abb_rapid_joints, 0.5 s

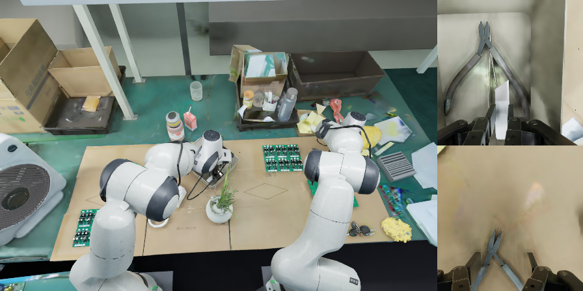R joints -17 50 -16 -86 16 133 63, 607 -670 19, -3 -1 -100, -98 21 3, 62. L joints -30 31 -1 -115 0 144 13, 514 -11 43, -2 0 -100, -71 -70 2, 19. Camera -84 -9 1210, 56 -3 -83, -5 -100 0
T_ROB_R: MoveAbsJ [-17.2,50.4,-16.4,-86.0,16.2,132.8,63.1], vmax, fine, tool0;
T_ROB_R: g_MoveTo 62.0;
T_ROB_L: MoveAbsJ [-30.5,31.3,-1.2,-114.9,0.4,144.5,13.5], vmax, fine, tool0;
T_ROB_L: g_MoveTo 19.0;

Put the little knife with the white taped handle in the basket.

T_ROB_R: MoveAbsJ [-18.4,52.0,-15.1,-84.3,17.7,133.9,62.3], vmax, fine, tool0;
T_ROB_R: g_MoveTo 61.7;
T_ROB_L: MoveAbsJ [-30.7,32.5,-0.8,-112.9,1.3,144.7,12.4], vmax, fine, tool0;
T_ROB_L: g_MoveTo 0.0;
